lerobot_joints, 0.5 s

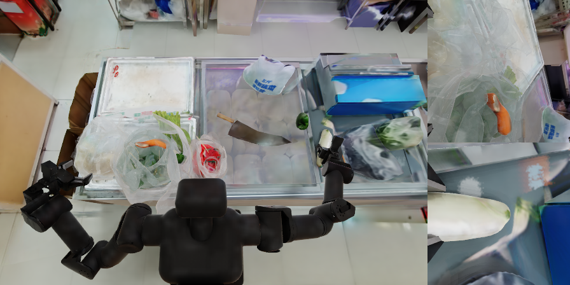R joints -7 -64 14 -58 -66 27 3, 445 -711 38, 63 -28 -72, -34 -94 6, 51. L joints 29 34 72 -125 7 50 -93, 256 537 310, 70 -41 -59, -51 -86 -1, 107. Camera 27 -30 1267, 34 -1 -94, 0 -100 1
{"right_j1.pos": -7.4, "right_j2.pos": -64.5, "right_j3.pos": 14.1, "right_j4.pos": -58.4, "right_j5.pos": -65.8, "right_j6.pos": 27.1, "right_j7.pos": 3.2, "right_grip.pos": 47, "left_j1.pos": 29.3, "left_j2.pos": 34.5, "left_j3.pos": 72.2, "left_j4.pos": -124.8, "left_j5.pos": 6.7, "left_j6.pos": 50.2, "left_j7.pos": -92.9, "left_grip.pos": 100}

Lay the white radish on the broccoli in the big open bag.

{"right_j1.pos": 0.2, "right_j2.pos": -69.1, "right_j3.pos": 9.9, "right_j4.pos": -65.2, "right_j5.pos": -71.9, "right_j6.pos": 28.0, "right_j7.pos": -0.1, "right_grip.pos": 9, "left_j1.pos": 29.3, "left_j2.pos": 34.5, "left_j3.pos": 72.2, "left_j4.pos": -124.8, "left_j5.pos": 6.7, "left_j6.pos": 50.2, "left_j7.pos": -92.9, "left_grip.pos": 100}
